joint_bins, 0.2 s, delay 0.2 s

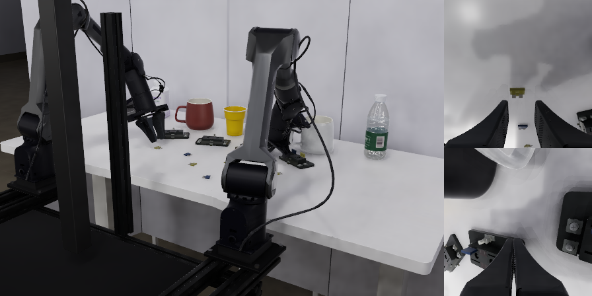R joints 14 114 -67 58 23 -9, 429 -109 19, 38 47 -79, -32 -74 -59, 0. L joints -5 102 -58 -33 53 -70, 309 188 34, -1 -43 -90, 100 -8 2, 27. Camera -826 -796 500, 79 53 -32, 56 -83 0

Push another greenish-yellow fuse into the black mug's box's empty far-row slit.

128 128 128 128 128 128 0 128 130 129 127 126 128 71
